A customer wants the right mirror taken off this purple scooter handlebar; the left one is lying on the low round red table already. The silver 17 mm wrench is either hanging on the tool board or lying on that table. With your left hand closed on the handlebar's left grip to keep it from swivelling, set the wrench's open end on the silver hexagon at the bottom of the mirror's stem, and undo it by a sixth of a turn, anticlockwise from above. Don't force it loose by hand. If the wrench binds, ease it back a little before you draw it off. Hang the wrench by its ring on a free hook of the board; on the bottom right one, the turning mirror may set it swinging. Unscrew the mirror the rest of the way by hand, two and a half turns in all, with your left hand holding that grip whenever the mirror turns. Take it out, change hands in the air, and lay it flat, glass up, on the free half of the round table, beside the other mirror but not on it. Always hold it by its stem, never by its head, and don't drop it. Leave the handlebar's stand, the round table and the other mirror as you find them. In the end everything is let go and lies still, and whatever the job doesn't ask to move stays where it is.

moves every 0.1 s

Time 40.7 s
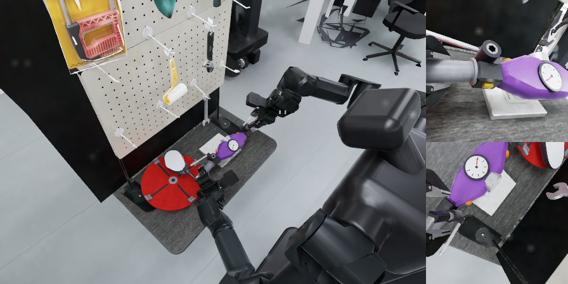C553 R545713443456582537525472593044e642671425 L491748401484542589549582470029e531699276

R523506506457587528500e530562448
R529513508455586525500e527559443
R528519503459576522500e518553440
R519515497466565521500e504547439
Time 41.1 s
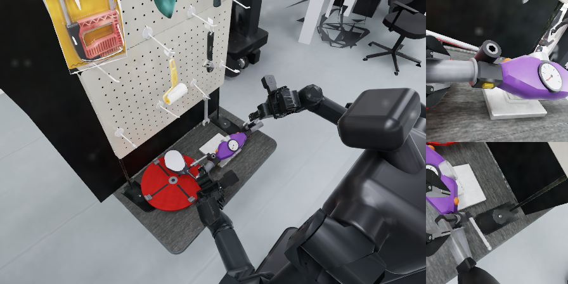C553 R550713447464585538592527528044e648689409 L491748401484542589549582470029e531699276

R510510493471557522500e489541439
R506505498480541517500
R506501504486528512500
R504499506493514506500
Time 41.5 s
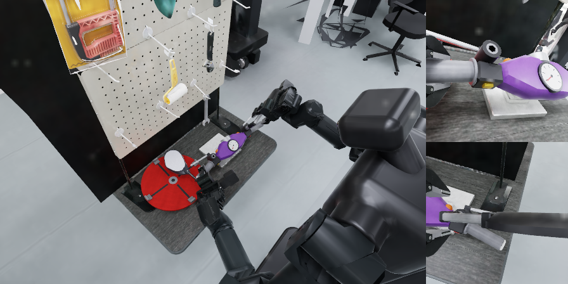C553 R553715448464587534582547468044e645698394 L491748401484542589549582470029e531699276

hold
hold
hold
hold
R501510511501500500490
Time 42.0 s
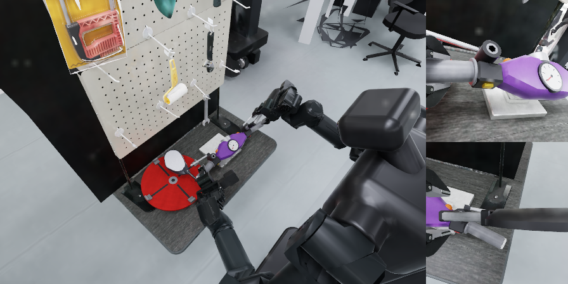C553 R553715448464587534582547467044e645698394 L491748401484542589549582470029e531699276

R502519523501500499490
R502517520500501499487
R498509511500501500492
R497504503500500500478e502496508
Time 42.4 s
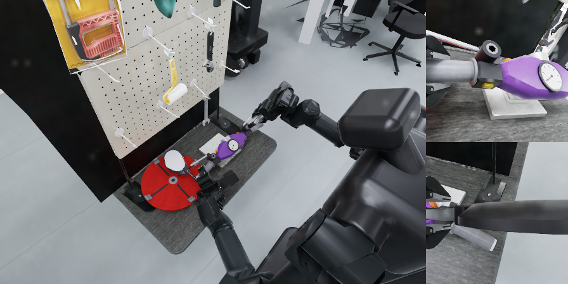C553 R553721454465587535582546466030e645697396 L491748401484542589549582470029e531699276

R498501501500500500481e503496507
R500499501501500500487
hold
hold
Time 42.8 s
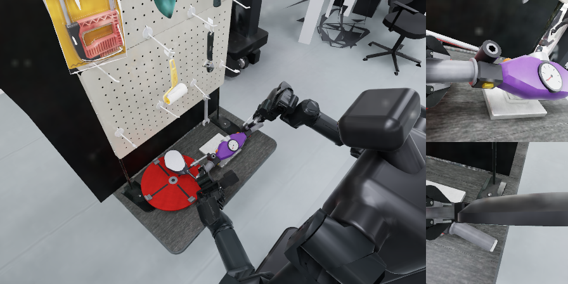C553 R553722454465587535582546466013e646697397 L491748401484542589549582470029e531699276

hold
hold
R498498501504492497500
R496497502507484494500
R492495502512471488500
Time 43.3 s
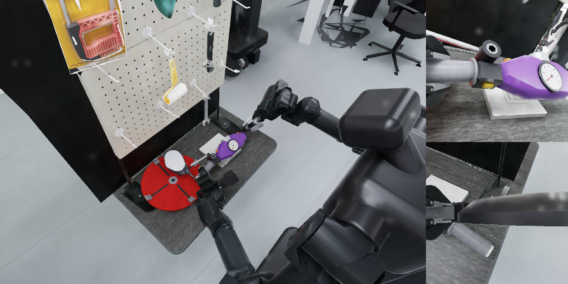C553 R551721454465587535589543485013e648693403 L491748401484542589549582470029e531699276

R490494502516462484500
R489494501517459483500e502461547
R489495500518459483500e494460543
R489496498518458483500
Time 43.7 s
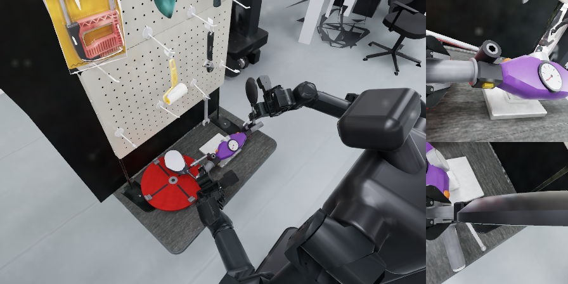C553 R547719453464587535586516548013e648679419 L491748401484542589549582470029e531699276

R489496497518459483500
R490497495518459483500
R491498493518459483500
R493499492518459483500
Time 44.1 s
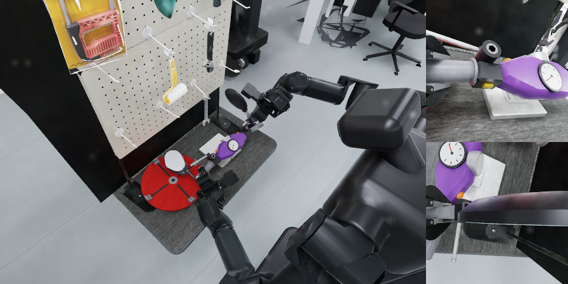C553 R543719450464587535541482589013e639667428 L491748401484542589549582470029e531699276

R495500491518459484500
R497501490518459484500
R500502489519459483500e491455518
R503502490520458483507e493448517
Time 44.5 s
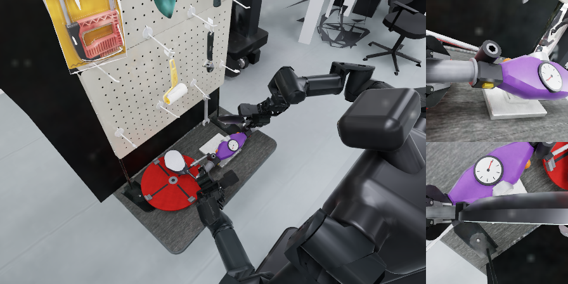C553 R542721445463587534486459590014e634656433 L491748401484542589549582470029e531699276

R505502492520457483500
R507503493519458483500
R508503494519458483500
R511503496519458483500
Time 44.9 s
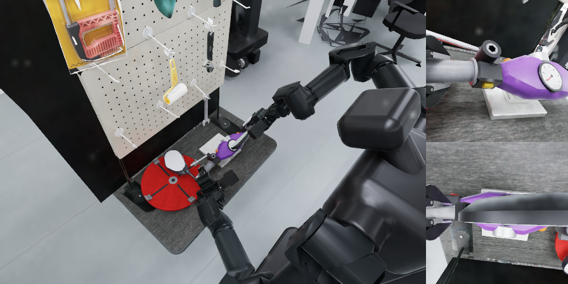C553 R545724441463587534424451543014e631634437 L491748401484542589549582470029e531699276

R512503497519457483500
R512502500519458483500
R512502502518458483500
R512501505518458483500
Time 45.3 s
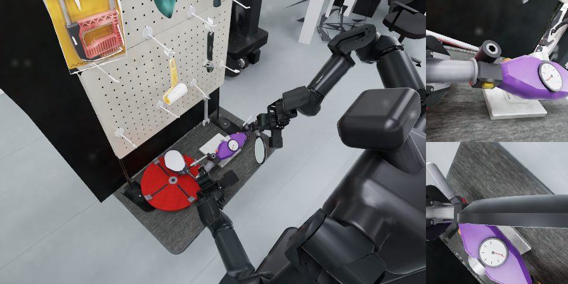C553 R550726440463587533408470477014e626617436 L491748401484542589549582470029e531699276

R513500507519458483500e484466489
R512499509519458483500e483470488
R510498511518459484500
R508497513518459484500
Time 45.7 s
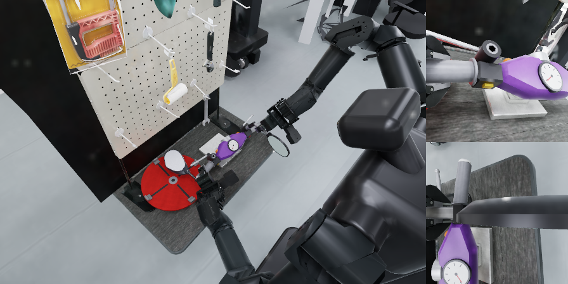C553 R555726443463587533437503422014e619605431 L491748401484542589549582470029e531699276

R506496514518459483500
R504494514518459483500e484485487
R502493514518458484500e490490491
R498493513517459485500
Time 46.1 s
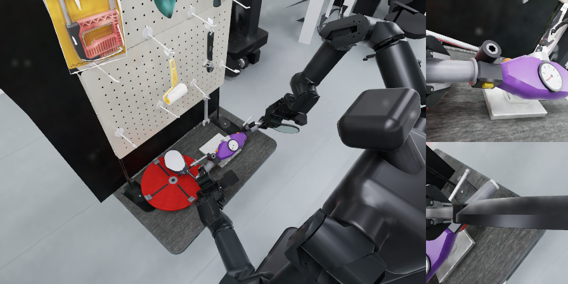C553 R557725448464587533498535406014e611598425 L491748401484542589549582470029e531699276

R497493513518459484500
R495492512518459484500e485492487
R493491511518459484500e490495491
R490491509517460484500
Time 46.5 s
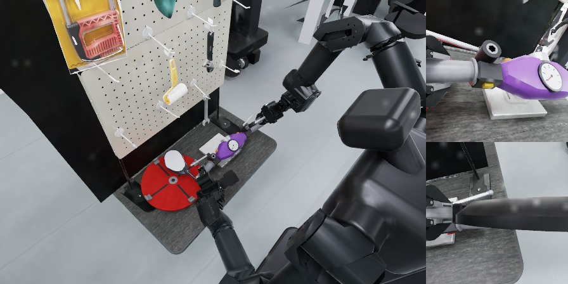C553 R556722453465587534559549436014e604595420 L491748401484542589549582470029e531699276

R489492507518459484500
R490493505514467487500e490497491
R493495502510476490500e500499499
R495497500504489496531
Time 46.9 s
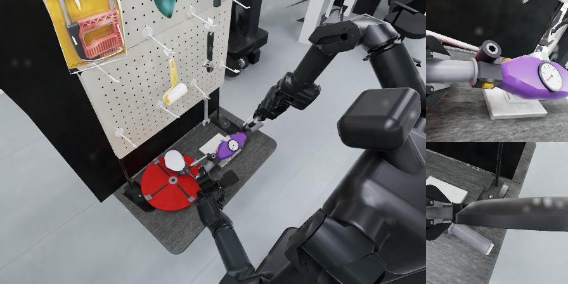C553 R553720454465587535586544475014e600594416 L491748401484542589549582470029e531699276

R498499500501498499531
R498499500500500501522
R497499499500500501507
R498499499
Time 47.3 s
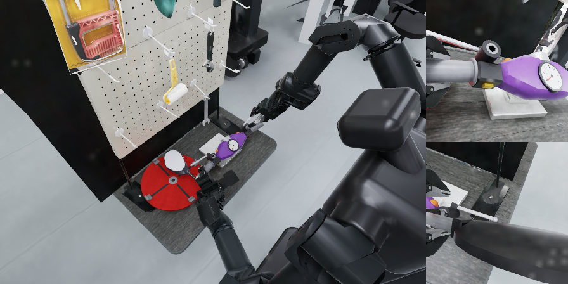C553 R553720455465587535587544477044e600594416 L491748401484542589549582470029e531699276

R498499499
hold
hold
R503490492499502501500
R506481484498505502500
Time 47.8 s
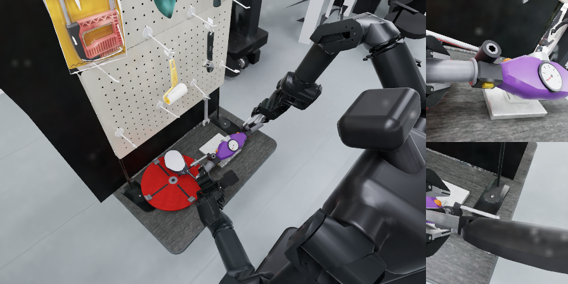C553 R553719453465587535586544476044e600592415 L491748401484542589549582470029e531699276

R504483483492520508500
R501491484486533514500e539504527
R495497485482542518500e542518536
R490501484479547520500
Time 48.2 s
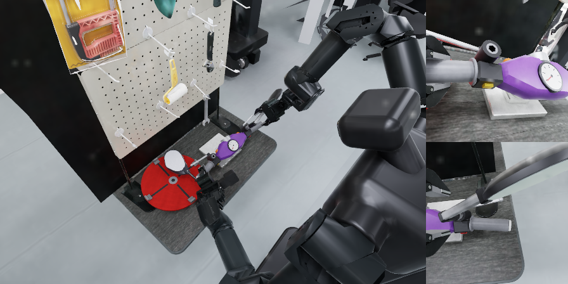C553 R554714446466587535550548428044e614593423 L491748401484542589549582470029e531699276

R491501491479547520500
R496501498480547520500
R499502501480548520500
R500502500479548520500
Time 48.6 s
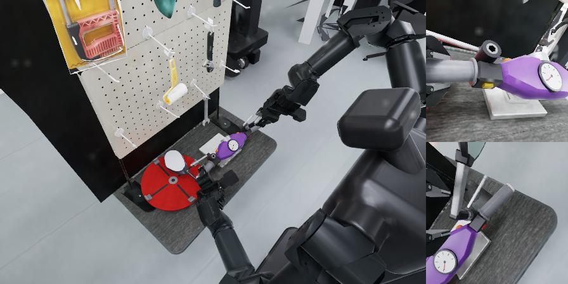C553 R552714445464587534476527407044e627603432 L491748401484542589549582470029e531699276

R502502500479548519500
R502503499479548519500
R502504498479547519500e536540511
R503505497479548519500e532541508
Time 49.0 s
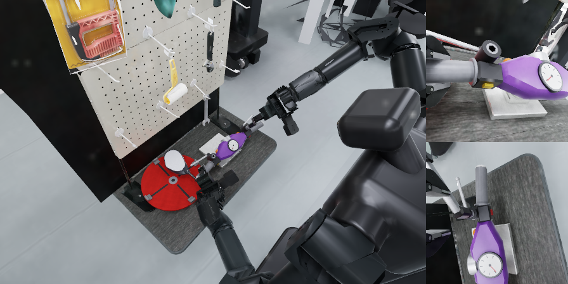C553 R552713446463586535417487446044e640616437 L491748401484542589549582470029e531699276

R503505496479548519500
R503505494479547519500
R503505494479547519500
R502505494478546519500
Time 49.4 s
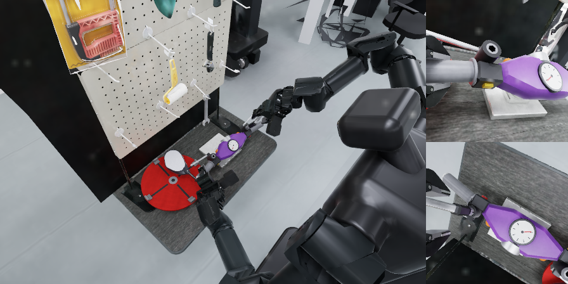C553 R553714446463586536413454520044e645630438 L491748401484542589549582470029e531699276

R501504494478546519500
R500503495479547519500
R499503494479547519500
R499504495478549520500e493579477
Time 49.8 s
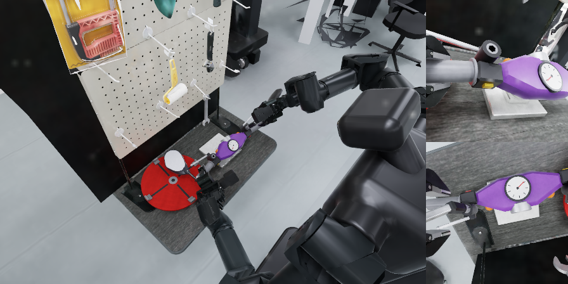C553 R552713446463585537452448571044e644646436 L491748401484542589549582470029e531699276

R502505496475554522500e492574473
R505506497472559523500e496571467
R508505498469566525500e506565465
R510503499465575528500e519561463
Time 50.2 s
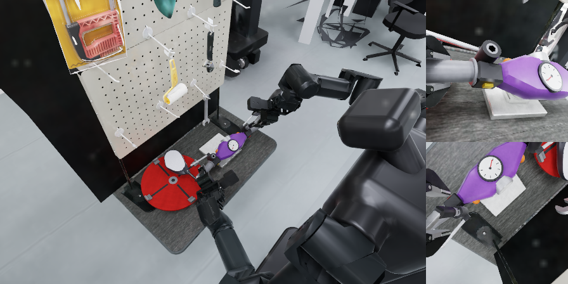C553 R549714444460583538500459591044e642664430 L491748401484542589549582470029e531699276

R515503502460583530500e529559458
R523507507457588528500e533558453
R530514509456586524500e530556448
R529519504459576521500e520552445
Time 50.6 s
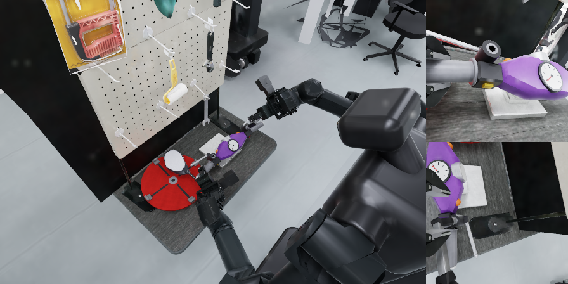C553 R549711446461583539584514553044e649682415 L491748401484542589549582470029e531699276

R520516497465566522500e507548442
R511512493470560522500e492544440
R508508497478543517500e488530455
R505503502486527513500
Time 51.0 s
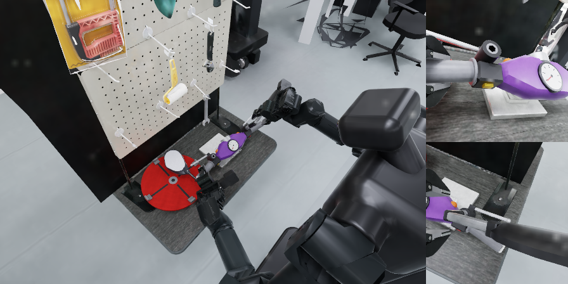C553 R553714446465587535588543480044e648696398 L491748401484542589549582470029e531699276

R505500507494515506500
R502502500498504501500e503498504
R500502498
hold
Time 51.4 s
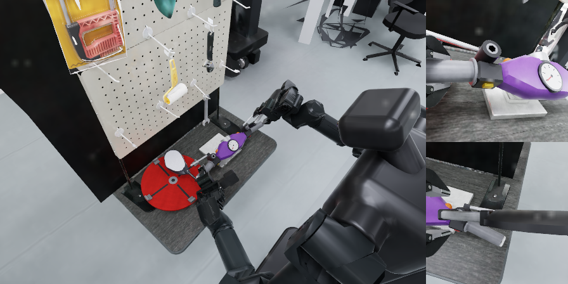C553 R554714448465587535582546466044e647697397 L491748401484542589549582470029e531699276

hold
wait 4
R493512502499502501494
R486525503498504502494
R487529503498503501491
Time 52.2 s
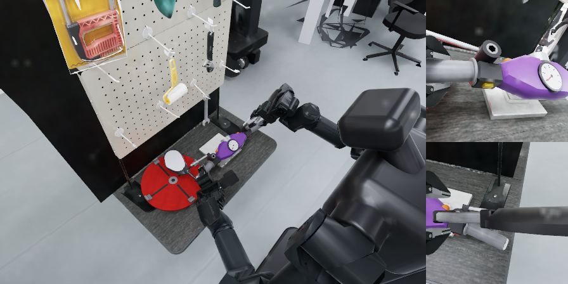C553 R550720449464587535580548463039e646697396 L491748401484542589549582470029e531699276

R490525505499501500494
R494517506500500500490e498497506
R496512504500500499492e500496508
R499506502500500499481
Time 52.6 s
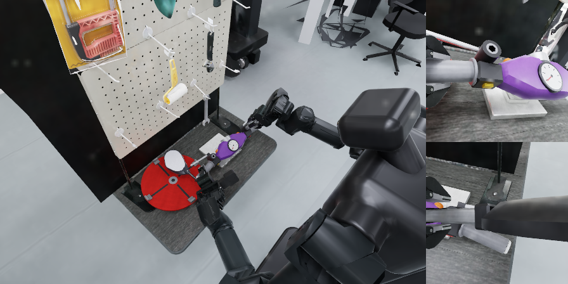C553 R548726450465587535580548463027e644697397 L491748401484542589549582470029e531699276

R499502500499500500484
R500501500499500500490
hold
hold
